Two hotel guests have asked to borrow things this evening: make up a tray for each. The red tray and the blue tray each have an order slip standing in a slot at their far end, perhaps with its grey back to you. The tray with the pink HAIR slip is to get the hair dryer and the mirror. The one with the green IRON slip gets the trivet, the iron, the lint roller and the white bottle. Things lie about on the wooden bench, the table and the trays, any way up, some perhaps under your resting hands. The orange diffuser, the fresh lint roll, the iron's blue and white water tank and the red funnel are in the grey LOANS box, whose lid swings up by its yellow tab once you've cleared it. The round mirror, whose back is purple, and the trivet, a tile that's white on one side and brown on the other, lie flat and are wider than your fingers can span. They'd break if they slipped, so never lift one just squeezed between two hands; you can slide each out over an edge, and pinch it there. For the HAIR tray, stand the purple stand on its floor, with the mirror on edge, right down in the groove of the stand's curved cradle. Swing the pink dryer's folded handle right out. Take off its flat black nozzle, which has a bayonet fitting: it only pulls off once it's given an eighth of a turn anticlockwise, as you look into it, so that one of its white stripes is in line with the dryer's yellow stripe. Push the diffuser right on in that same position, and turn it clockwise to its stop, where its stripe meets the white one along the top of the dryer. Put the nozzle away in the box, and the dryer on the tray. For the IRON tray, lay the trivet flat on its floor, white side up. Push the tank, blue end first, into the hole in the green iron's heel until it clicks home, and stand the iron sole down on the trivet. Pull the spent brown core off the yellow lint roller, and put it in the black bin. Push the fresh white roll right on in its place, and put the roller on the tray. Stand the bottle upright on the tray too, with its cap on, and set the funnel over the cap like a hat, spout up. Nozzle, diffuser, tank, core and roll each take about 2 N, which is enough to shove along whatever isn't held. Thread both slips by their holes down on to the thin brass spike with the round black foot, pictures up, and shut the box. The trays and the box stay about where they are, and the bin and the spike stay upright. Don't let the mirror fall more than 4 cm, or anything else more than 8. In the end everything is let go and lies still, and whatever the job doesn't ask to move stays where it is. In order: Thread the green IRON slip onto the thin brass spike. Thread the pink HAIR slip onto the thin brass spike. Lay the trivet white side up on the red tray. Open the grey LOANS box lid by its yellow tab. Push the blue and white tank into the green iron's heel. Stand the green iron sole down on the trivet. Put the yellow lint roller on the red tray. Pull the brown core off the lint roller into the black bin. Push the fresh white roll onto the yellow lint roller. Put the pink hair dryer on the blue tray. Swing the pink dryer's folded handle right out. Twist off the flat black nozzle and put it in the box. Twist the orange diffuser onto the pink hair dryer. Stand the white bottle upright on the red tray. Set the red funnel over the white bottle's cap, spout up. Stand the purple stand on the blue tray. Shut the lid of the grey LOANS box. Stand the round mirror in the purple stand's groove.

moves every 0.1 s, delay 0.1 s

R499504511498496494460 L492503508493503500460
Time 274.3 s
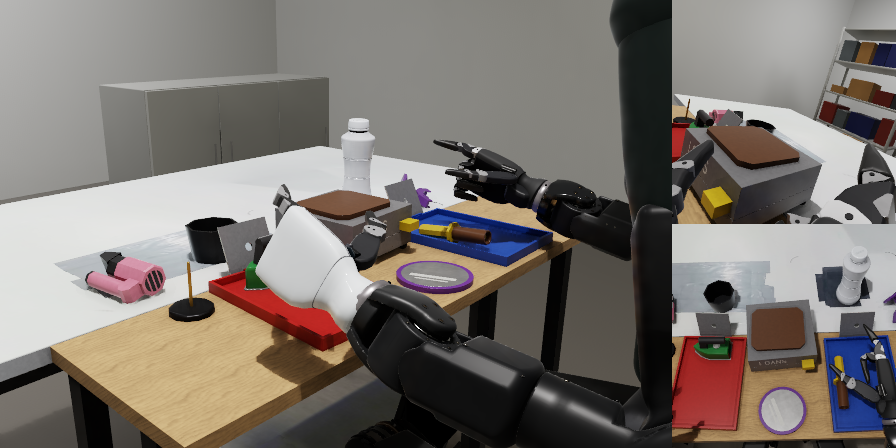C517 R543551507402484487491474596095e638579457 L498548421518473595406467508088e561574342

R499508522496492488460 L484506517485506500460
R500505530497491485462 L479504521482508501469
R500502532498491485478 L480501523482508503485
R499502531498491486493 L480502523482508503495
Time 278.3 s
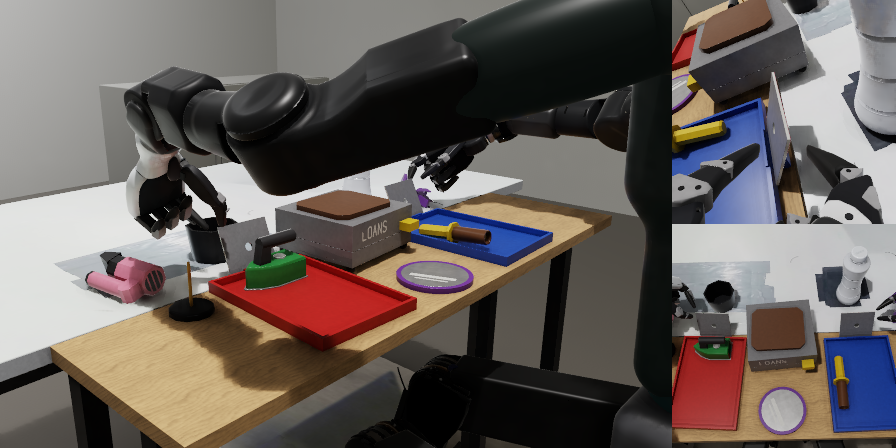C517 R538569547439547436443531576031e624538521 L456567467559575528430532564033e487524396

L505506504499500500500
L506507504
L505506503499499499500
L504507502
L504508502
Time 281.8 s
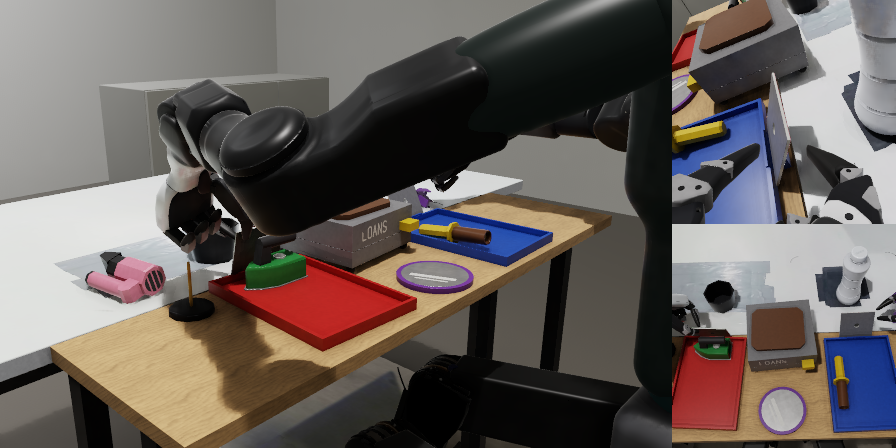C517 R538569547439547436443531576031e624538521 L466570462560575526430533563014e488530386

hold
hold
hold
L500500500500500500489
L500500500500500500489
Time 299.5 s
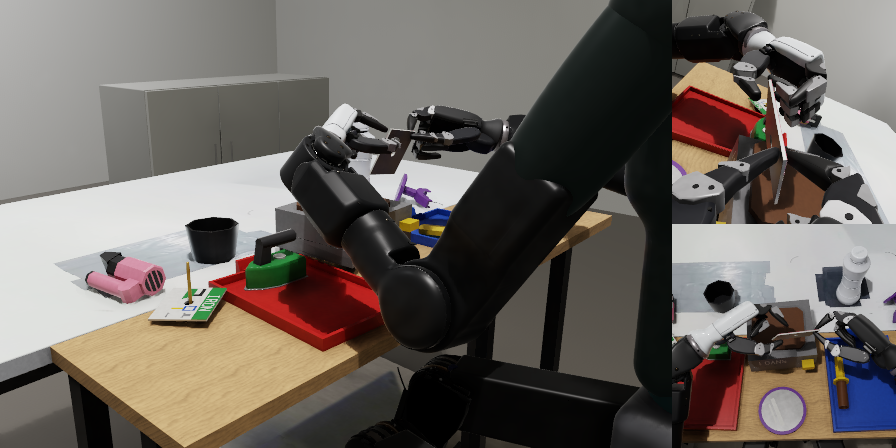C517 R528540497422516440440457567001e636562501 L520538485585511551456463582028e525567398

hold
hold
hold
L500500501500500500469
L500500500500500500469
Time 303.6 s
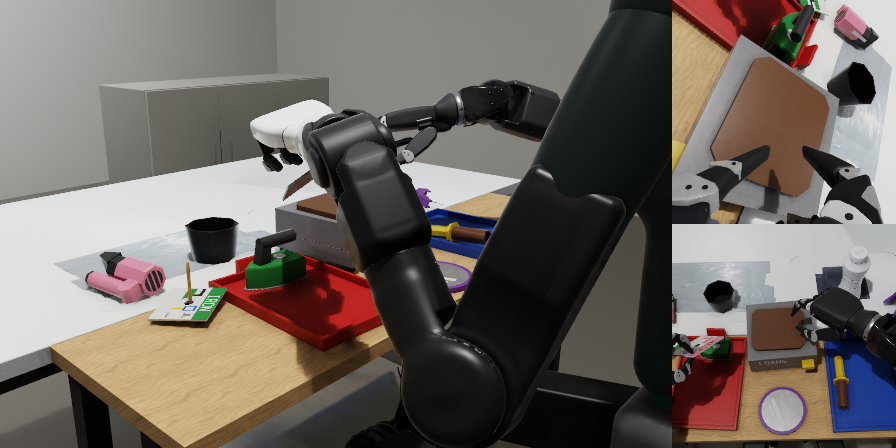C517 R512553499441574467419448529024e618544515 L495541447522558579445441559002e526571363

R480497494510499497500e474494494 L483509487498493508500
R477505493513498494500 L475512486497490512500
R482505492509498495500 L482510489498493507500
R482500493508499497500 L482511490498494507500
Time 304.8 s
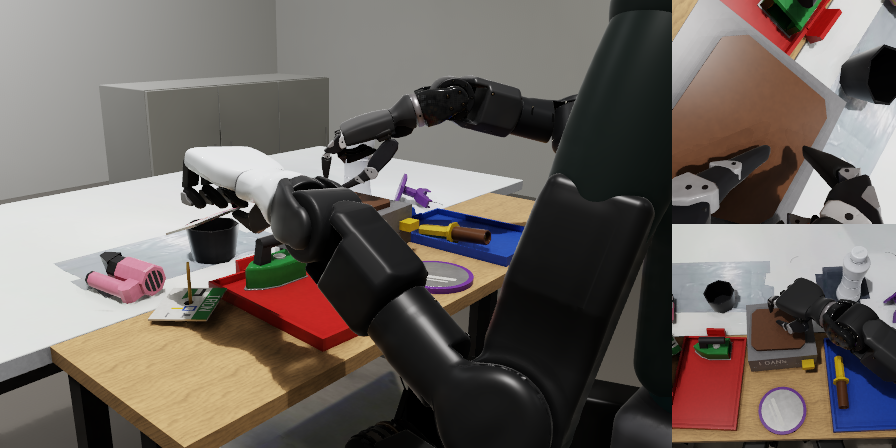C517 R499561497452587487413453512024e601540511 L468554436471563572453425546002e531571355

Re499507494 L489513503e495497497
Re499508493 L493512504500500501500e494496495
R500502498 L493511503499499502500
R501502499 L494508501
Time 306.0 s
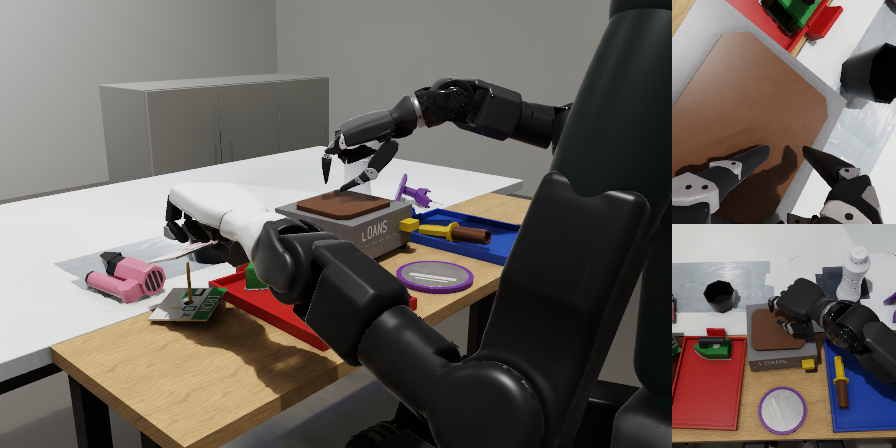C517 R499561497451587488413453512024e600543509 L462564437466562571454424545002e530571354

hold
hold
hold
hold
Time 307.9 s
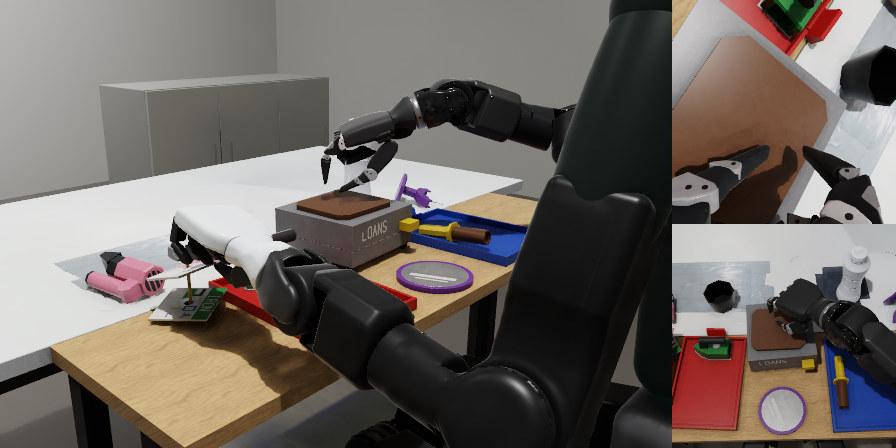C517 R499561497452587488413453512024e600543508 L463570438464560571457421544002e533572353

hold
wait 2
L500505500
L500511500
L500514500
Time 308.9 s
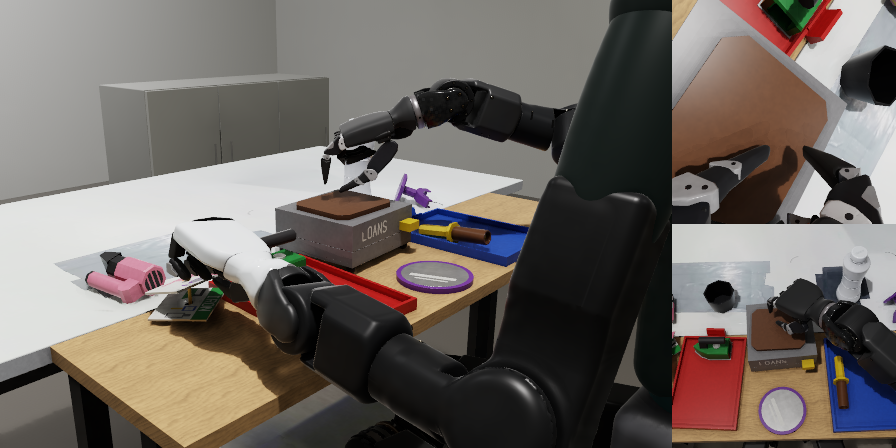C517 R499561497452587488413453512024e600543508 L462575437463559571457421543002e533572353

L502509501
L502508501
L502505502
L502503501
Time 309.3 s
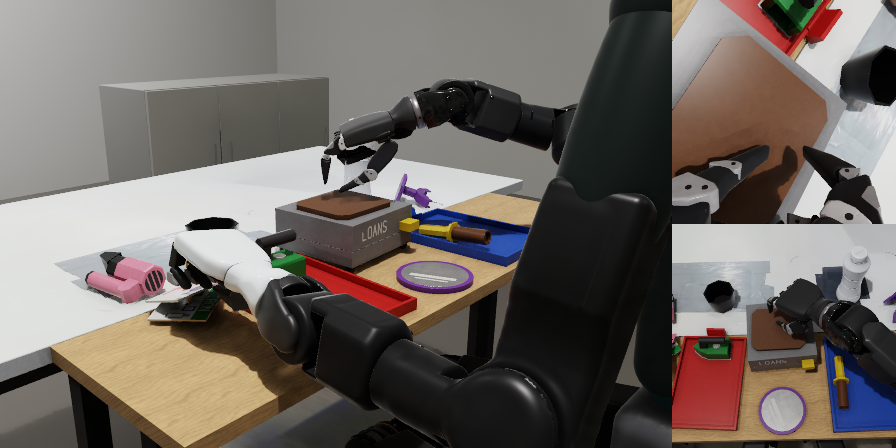C517 R499561497452587488413453512024e600543508 L462577437463560571457421543002e534572354

L502502502
L502502502
L502501502
L502501502
L501501501
hold
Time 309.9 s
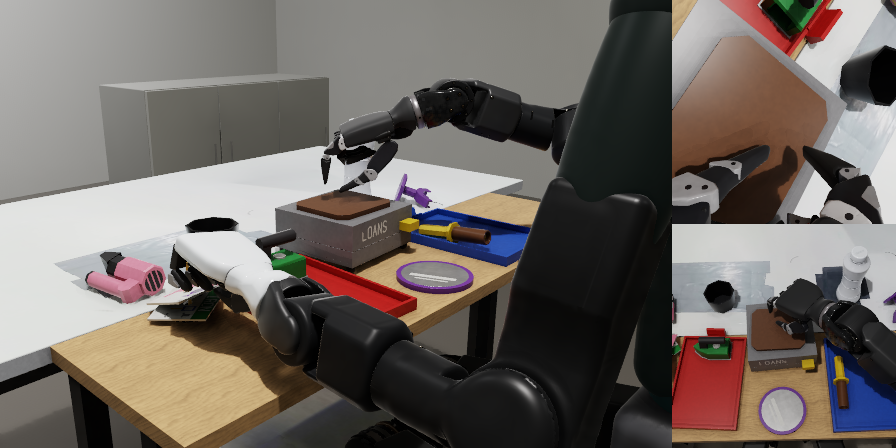C517 R499561497452587488413453512024e600543508 L462578437463560571457421544002e534572354

hold
hold
L500500501500500500520
L500500500500500500520
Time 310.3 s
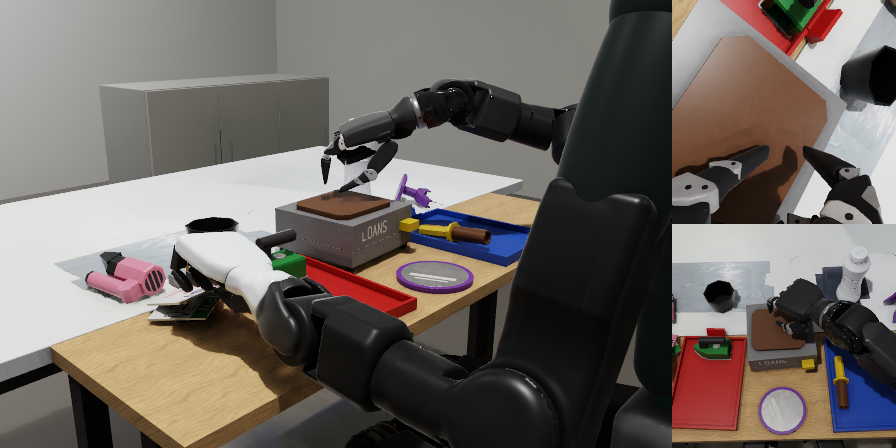C517 R499561497452587488413453512024e600543508 L462578437463560571457421544004e534572354

L500500500500500500512
hold
hold
hold
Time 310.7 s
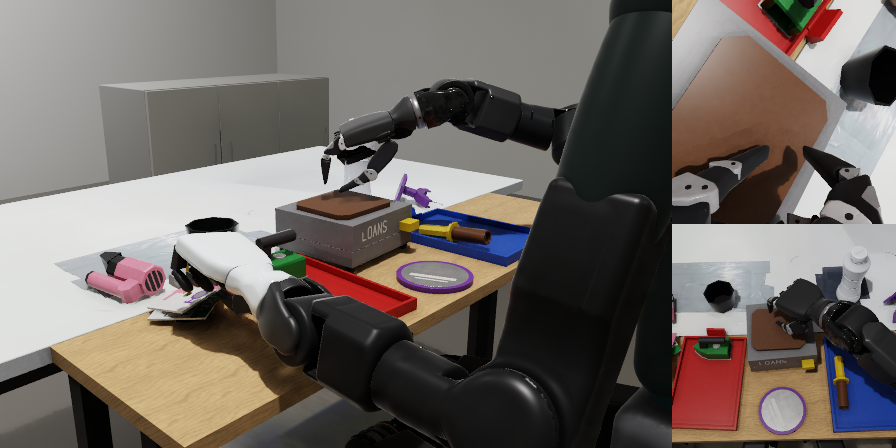C517 R499561497452587488413453512024e600543508 L462578437463560571457421544015e534572354

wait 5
R500502500500500500472
R500504500500500500472
R500505500
R500506499
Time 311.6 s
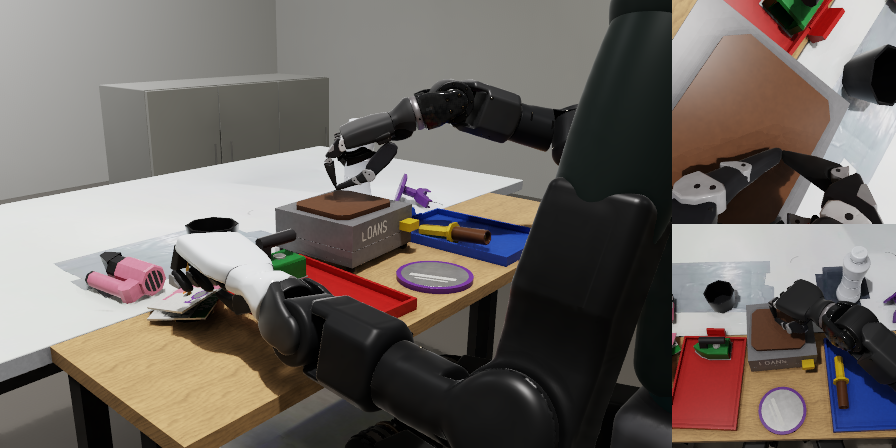C517 R499562497452587488412453512000e600544508 L462578437463560571457421544015e534572354

R500505499
R500505499
R500506500
R500506500
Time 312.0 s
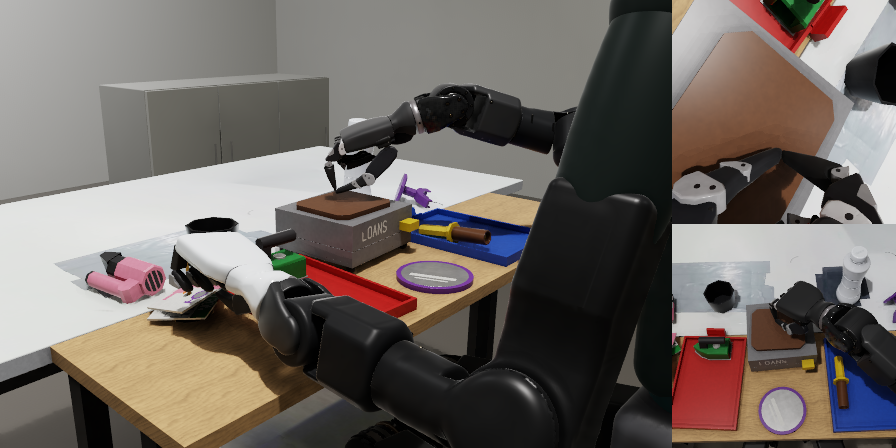C517 R499564497452587488413453513000e600545507 L462578437463560571457421544015e534572354

R500506500
R500506499
R500506499
R500506499
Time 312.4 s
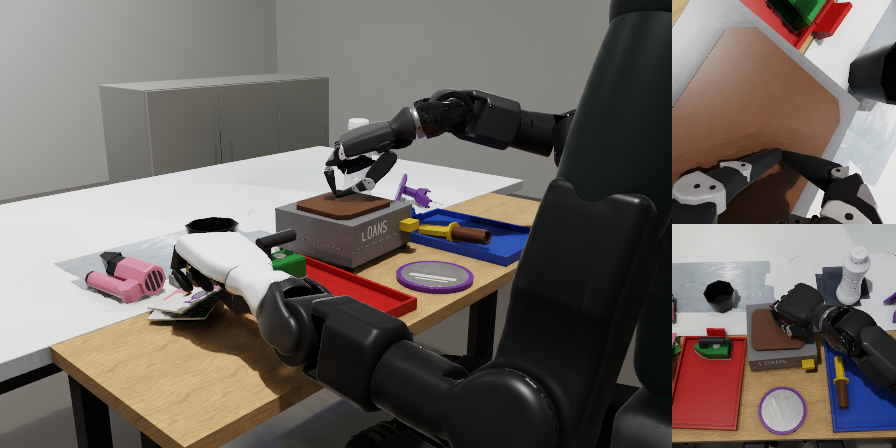C517 R499566497452587488413453513000e601545507 L462578437463560571457421544015e534572354

R500506499
R500506499
R500507500
R501508500
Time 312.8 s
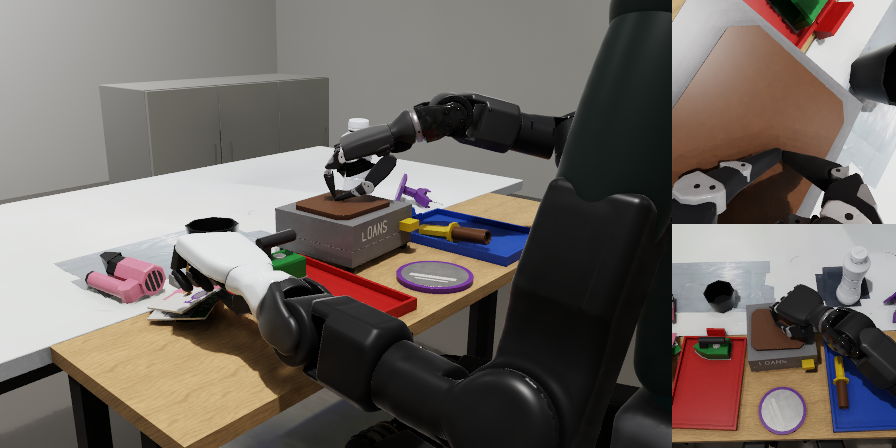C517 R499567497451586488413452513000e601546506 L462578437463560571457421544015e534572354

R500500500500500500500
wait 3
R500505500
R500508500
R506507496
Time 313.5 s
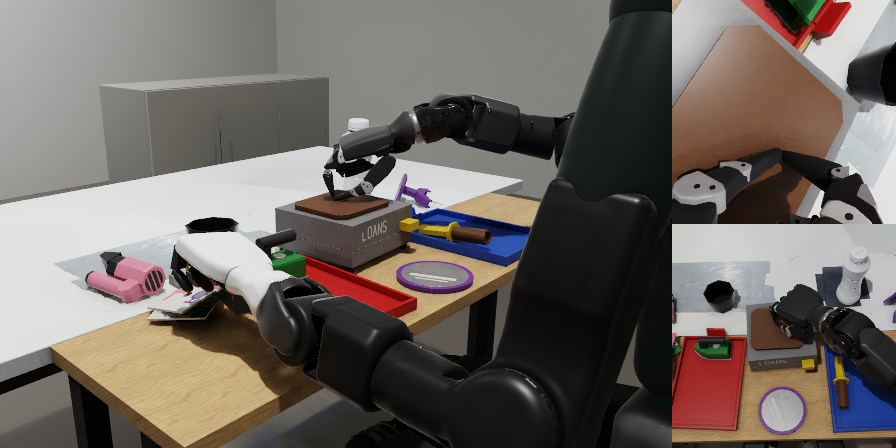C517 R498567497450586488414451512000e601546506 L462578437463560571457421544015e534572354

R512507491
R517508488
R518508488
R517507490
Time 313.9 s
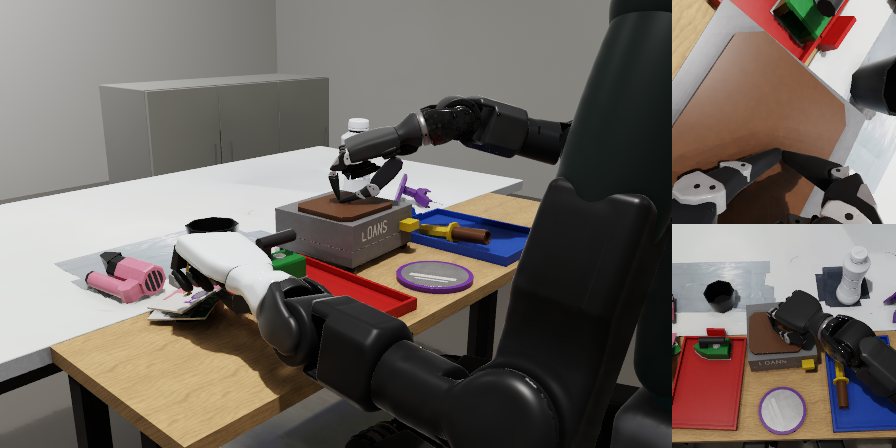C517 R501567493449585487414450512000e603549505 L462578437463560571457421544015e534572354

R515507492
R512507494
R509507496e506510493
R508507497e505511491
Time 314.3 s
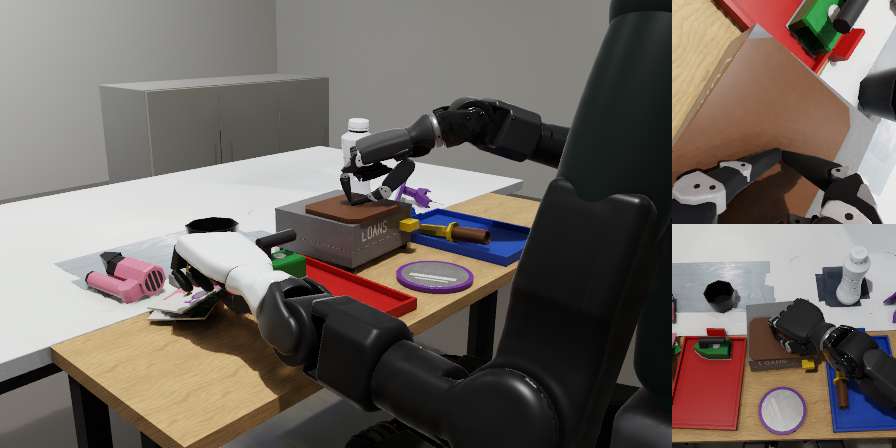C517 R505567490449585488414450512000e607551505 L462578437463560571457421544015e534572354

R508507495
R509507493
R509507493
R508507494
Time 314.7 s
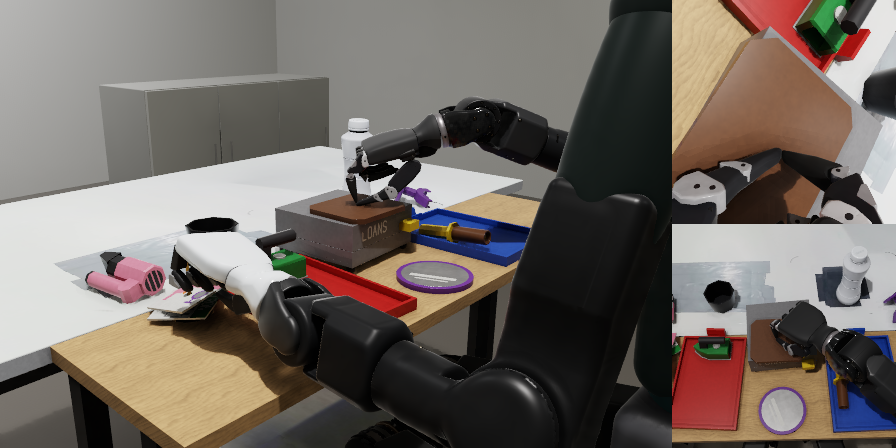C517 R507567489449585488414450512000e608554503 L462578437463560571457421544015e534572354

R506507496
R504507498e502506494
R504507498e502506494
R503507499
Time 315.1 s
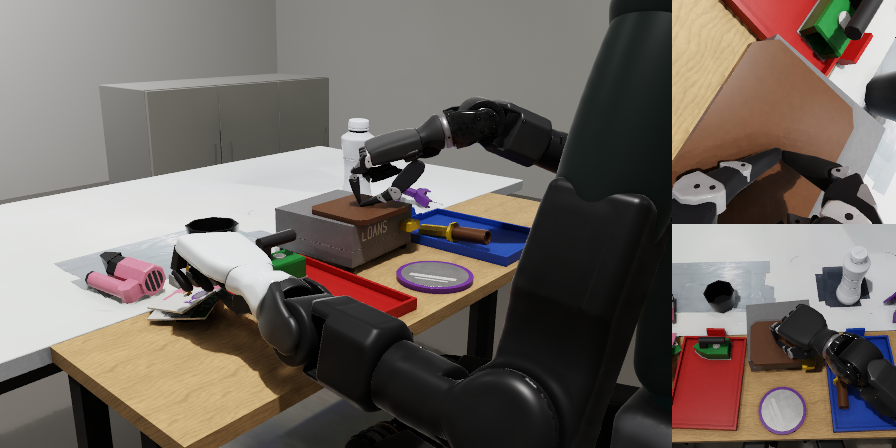C517 R508567489449585488414450512000e609555502 L462578437463560571457421544015e534572354

R503507499
R503507499
R503506499
R503506499
R505506497
R508506495
R507506495
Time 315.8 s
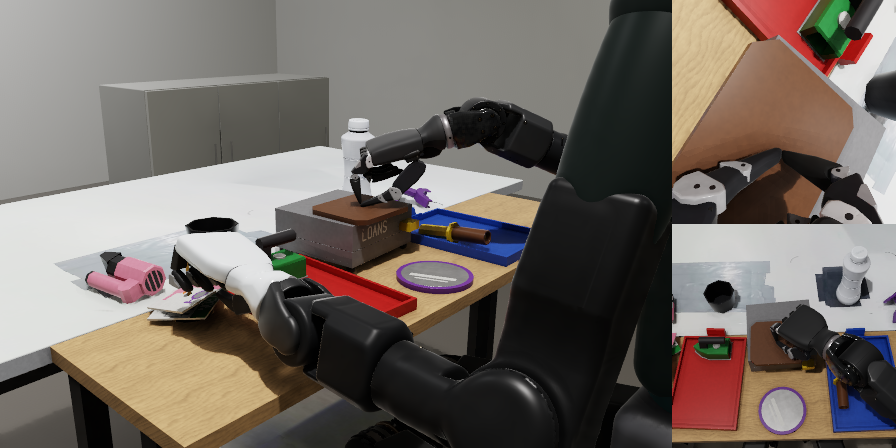C517 R509567488449585488414450512000e609556502 L462578437463560571457421544015e534572354

R504506497
R503502498
R502498498
R502492498e496502496
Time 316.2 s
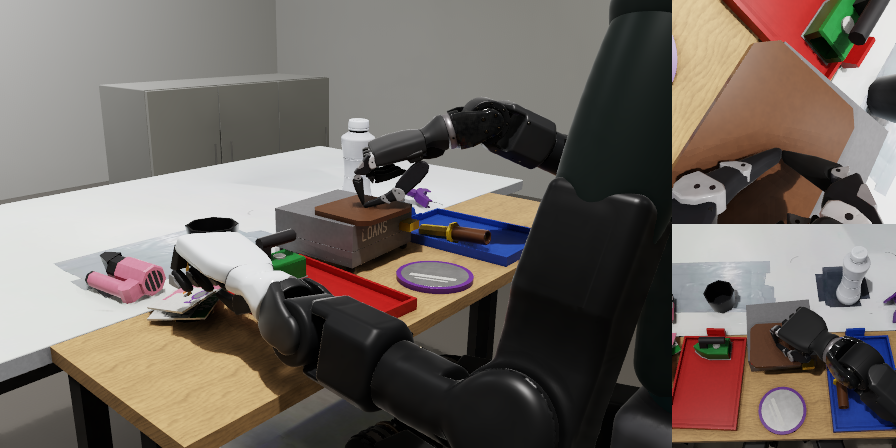C517 R510567487449585488414450512000e609556501 L462578437463560571457421544015e534572354

R501486499e494501496
R498487499
R496490498
R497492500
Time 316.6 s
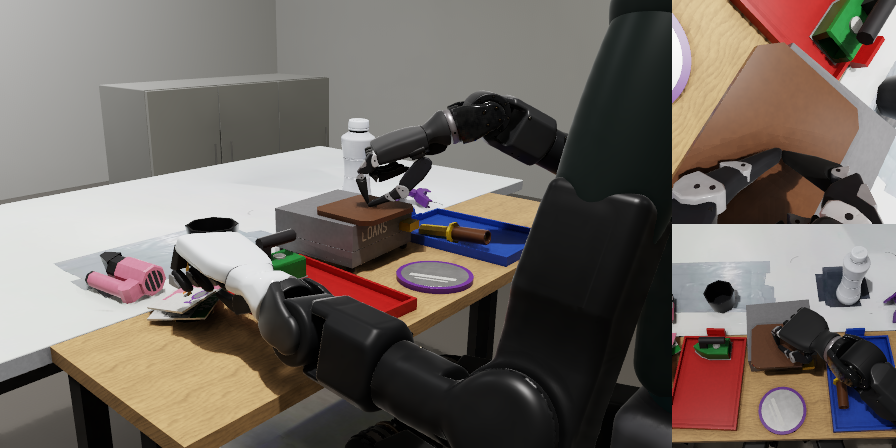C517 R511566487453587487412454513000e609556500 L462578437463560571457421544015e534572354

R497492501
R497492501
R497492501
R498494500
R498496500
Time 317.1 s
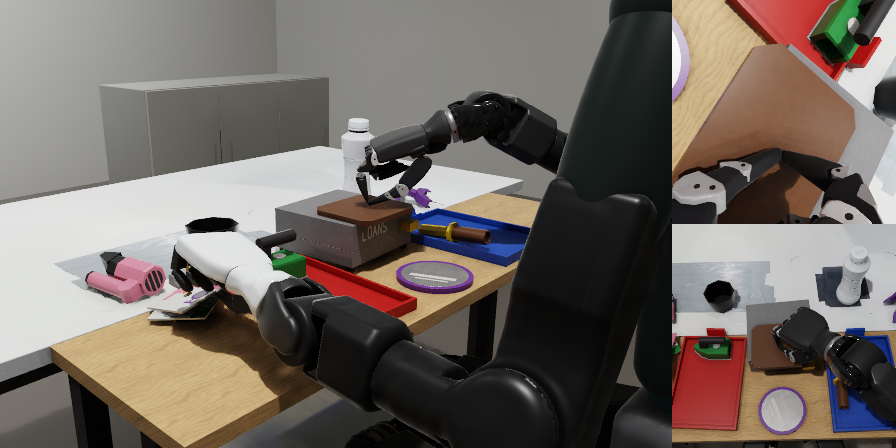C517 R511565487452587487412454513000e608556500 L462578437463560571457421544015e534572354

R499498500
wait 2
R504484504499499501536 L504490492
R509470509497498502536 L508481484
R514465515495496504520 L512485474500498500500
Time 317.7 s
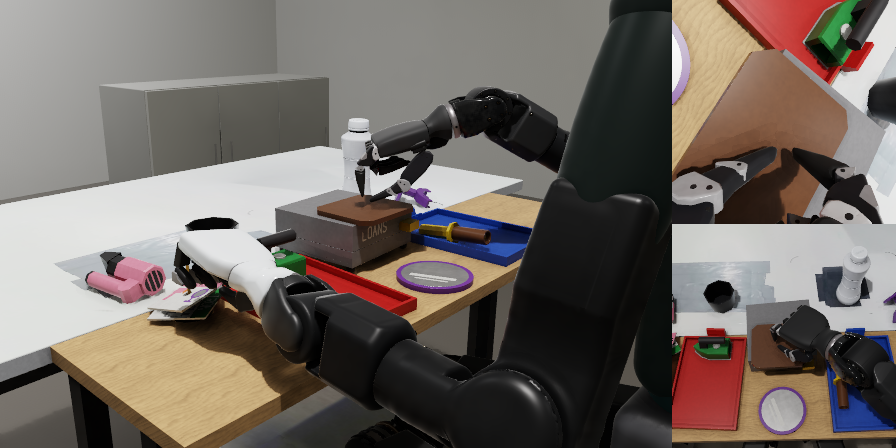C517 R512561487451586485413453513019e609556501 L464576437464560572457421544015e535572352

R518468520493495504505 L513493466500495499500
R519475522494496503500 L514500466500494498500
R518479521493496503500 L515505465500493498500
R517482518491495504500 L516508464500491497500
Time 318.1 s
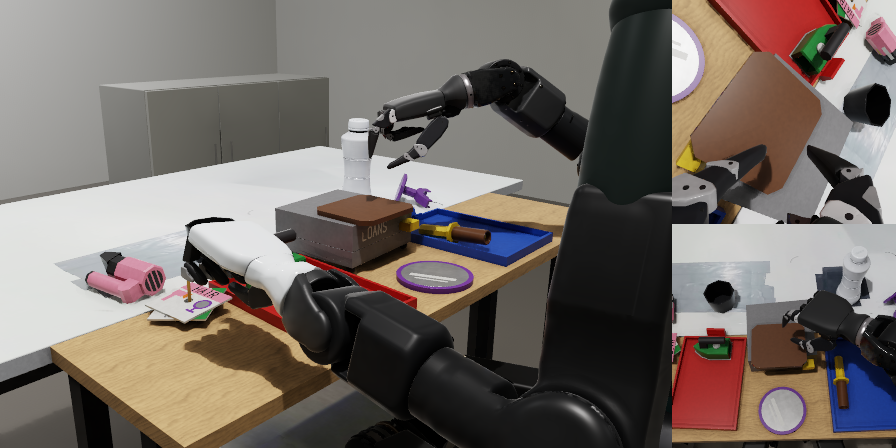C517 R518549491448580471415448510029e613551508 L468572426460559570455421541015e542571344

R515484518491496504500 L516510465501491497500
R514487517490497503500 L517510465500491498500
R514489514489496503500 L517510463500491499500
R512490513490497503500 L517509464500491499500
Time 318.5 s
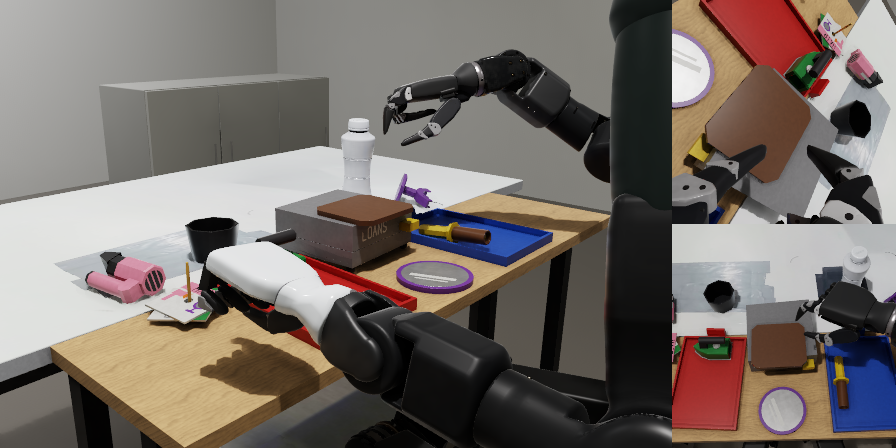C517 R523540495446572456418444510029e617549511 L474574413454559566449421534015e554571338

R512493512490497503500 L516510464499490499500
R512493510488497503500 L517509464499490500500
R510494510488497502500e512497506 L516509465499490499500
R510495509488497502500e511497505 L516510464498490499500
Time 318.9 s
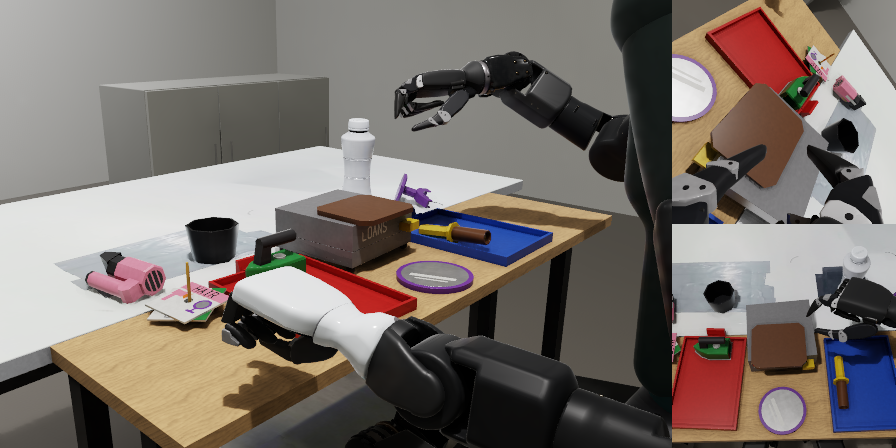C517 R528535498445560442420441514029e620549513 L480577400446559560445421528015e567569333

R510496510489498502500 L517508464497490501500
R509496508489498503500 L517508465497490501500
R510496507485497503500 L511506478499494499500e526497504
R511496507482497503500 L505504490e514501507
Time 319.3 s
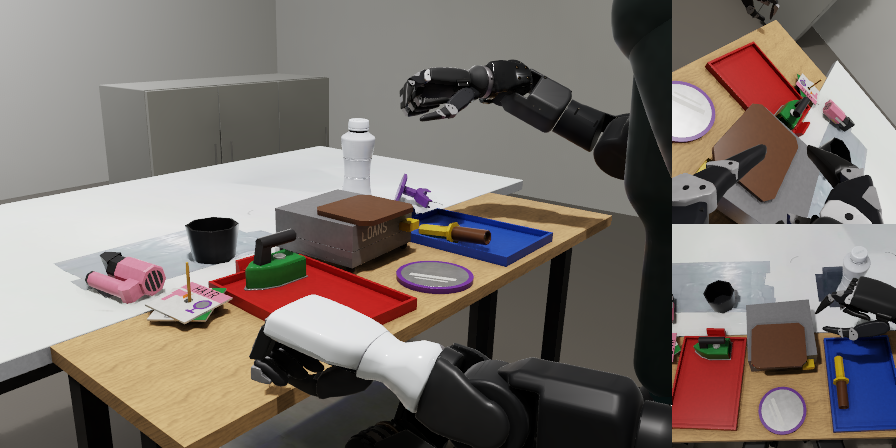C517 R531531500446547430423440520029e623549513 L485579388439560552443421524015e579566331

R510499506482498503500 L501501497
R509500504481497502500
R507502501480497502500
R506502501480498502500e496519480
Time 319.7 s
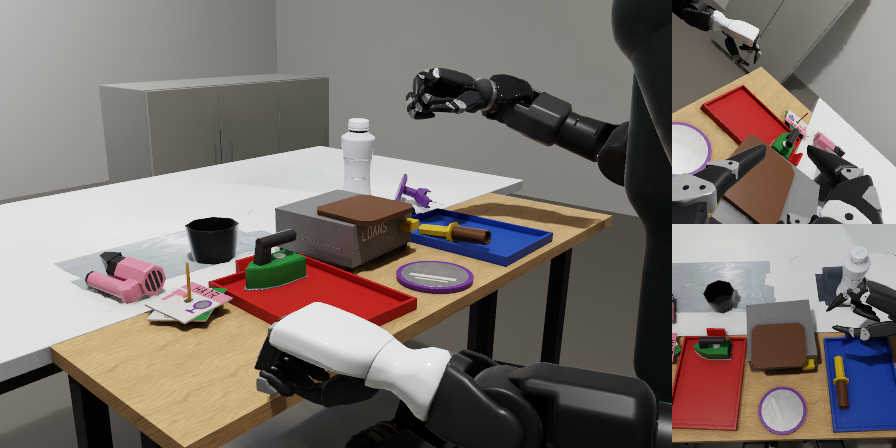C517 R535528502447524419425442531029e623552511 L486580386438560551442422522015e582566332

R506503499480498501500e495521477
R504503497479499501500
R504505497479499501500
R504505498478499500500
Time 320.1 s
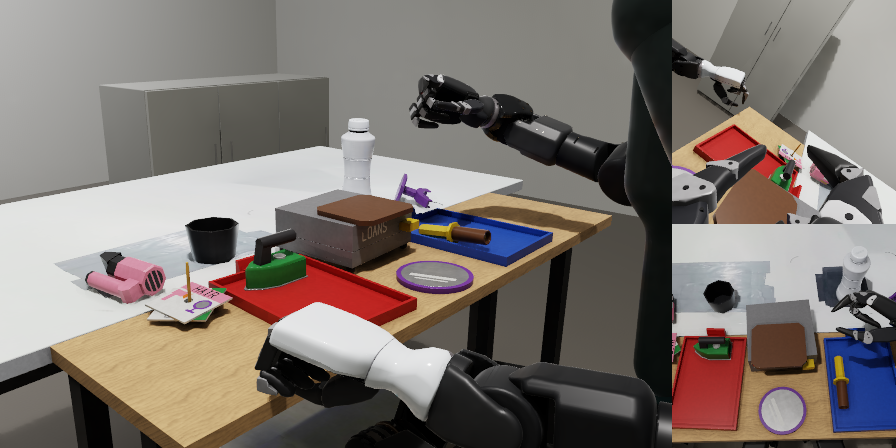C517 R537527502449501414426448543029e622558504 L486580386438560551442422522015e582566332

R503506499478500499500
R503506498479500499500
R503505497479500498500e500520471 Le503502504
R503505497479500498500e499519469 Le503502504
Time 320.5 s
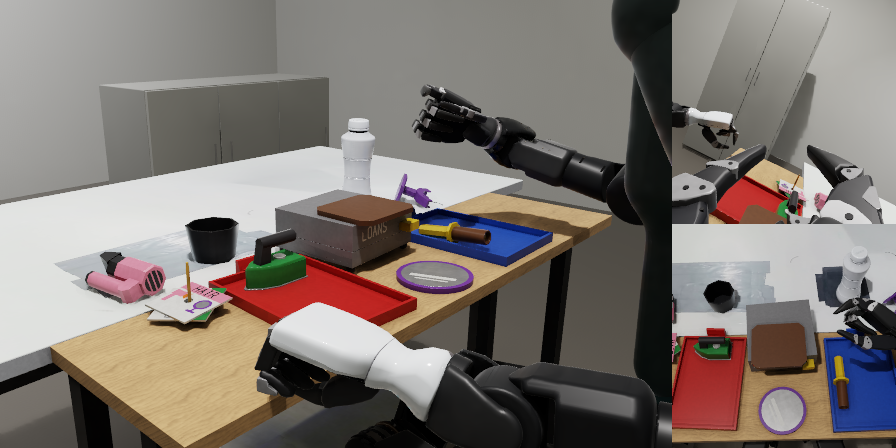C517 R538527502449477417426463556029e623564497 L486580386438560551442422523015e582566332

R503504496479500499500
R502505495479500498500
R503505496479501496500
R503505496479501496500
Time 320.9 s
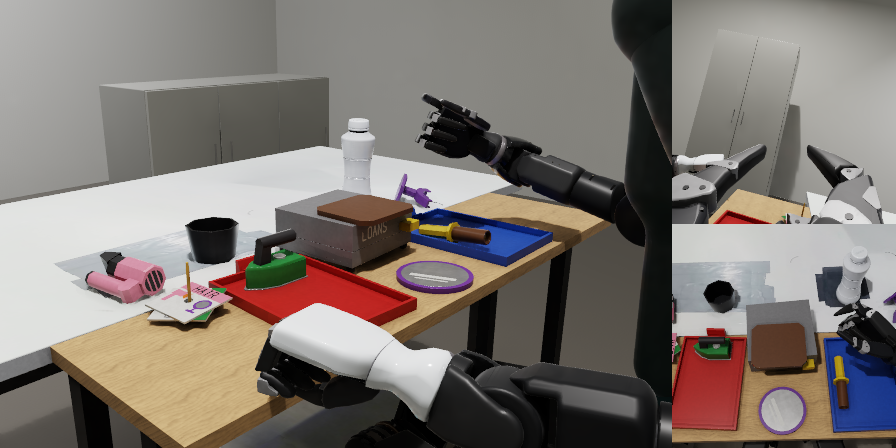C517 R539527501448457426425481564029e624570487 L486580386438560550442422523016e583567333

R504506495480501496500
R504507495480501495500
R504507495480501495500
R504507494480501494500
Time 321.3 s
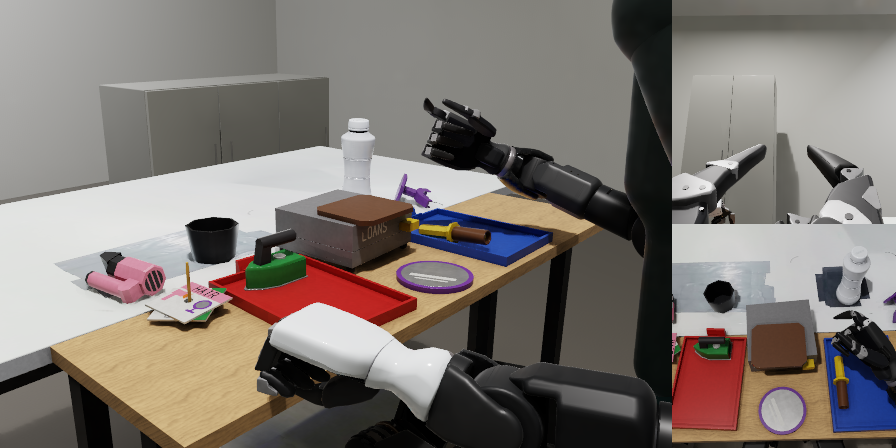C517 R539527501443442441426504568029e626574477 L486580386438560551442422523016e583567333

R504507493480501494500
R504507492481501494500e520506484
R503509492481500493500e522505488
R503513490483499491500
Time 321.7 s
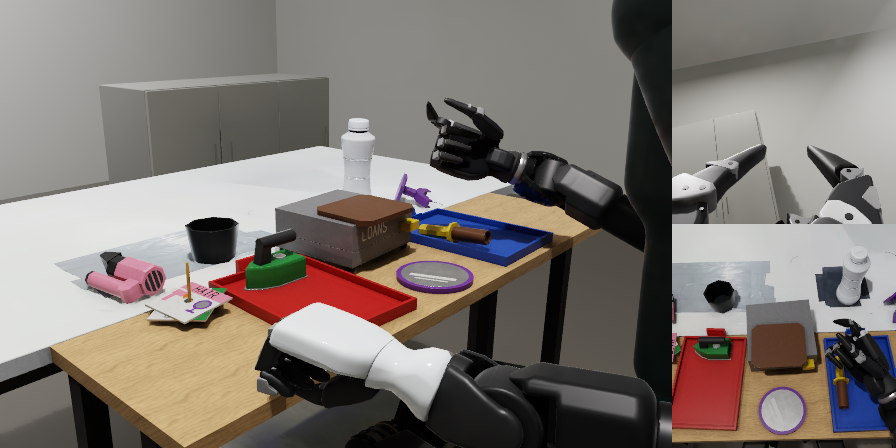C517 R540528499438433461429528565029e630577468 L486580386438560551442422523016e583567333

R503513492483500490500
R501512489482500491500e522502495
R500514486484499490500
R501516489485499490500
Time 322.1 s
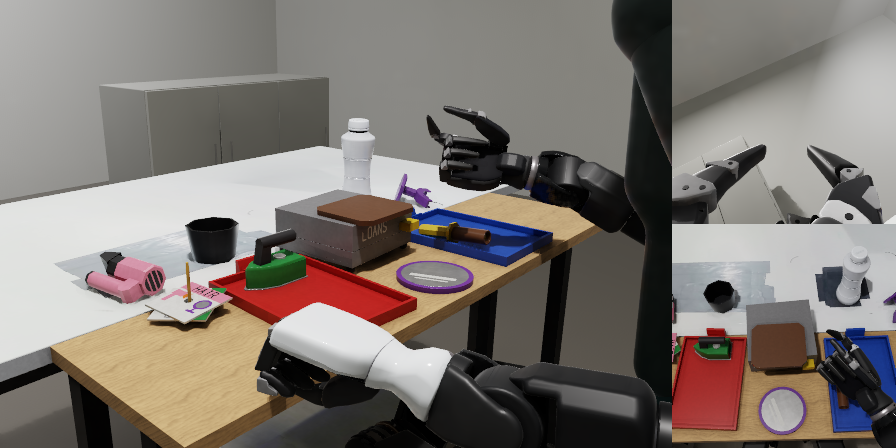C517 R539532497429433478434552555029e636578465 L486580386438560551442422523016e583567333

R499516488484499490500
R497517486484499489500
R496517484485498489500e507500498
R495518484485498489500e504500500
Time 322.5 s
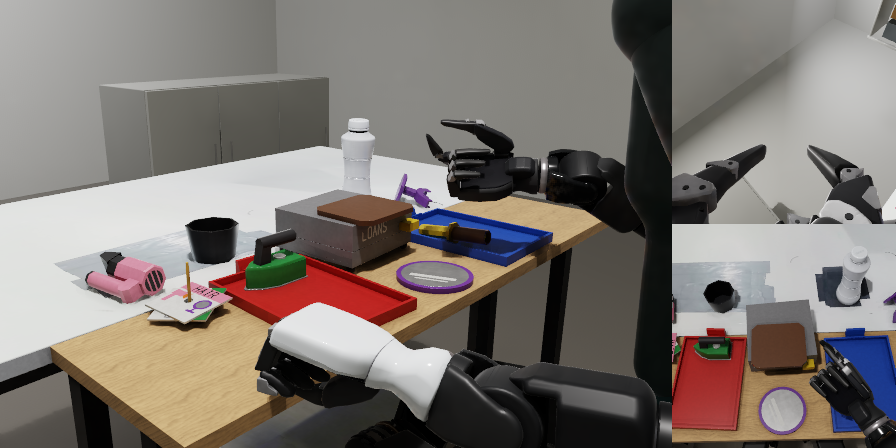C517 R538538493420441493443572540029e639579463 L486580386438560551442422523016e583567333

R494520484485498489500
R493520484485498489500
R490523481484497489500e496500500
R487525478484496490500e495499504
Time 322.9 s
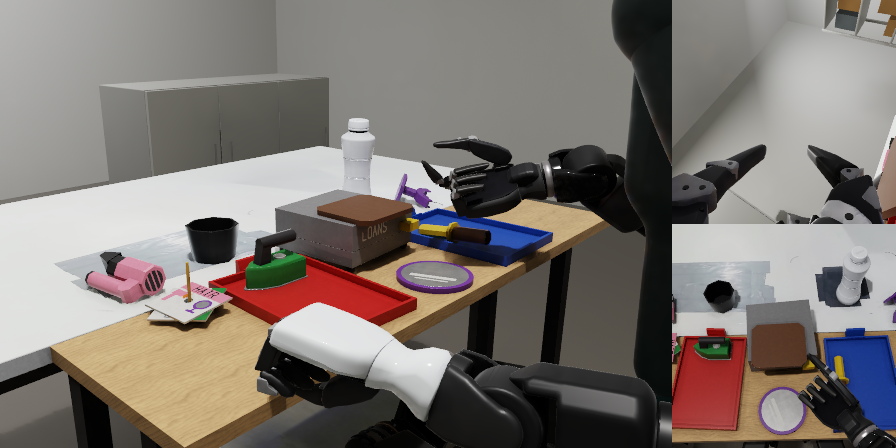C517 R535547488411455504456587521030e638579462 L486580386438560551442422523016e583567333

R486528479489497491500
R487526484493498493500
R488523485493498494500e497499507
R492517489494499496500e500498515
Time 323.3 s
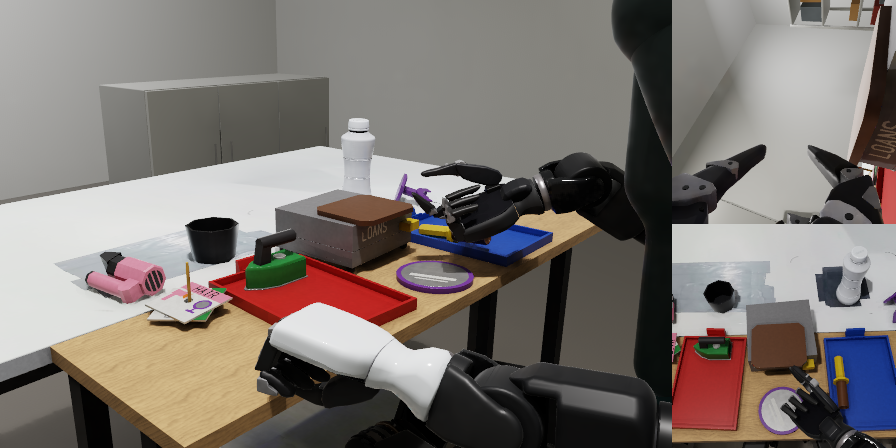C517 R530557481406465507466594506030e636579461 L486580386438560551442422523016e583567333

R494515495499498498500
R496516501
R497516501500500498500
R498513499e503498512
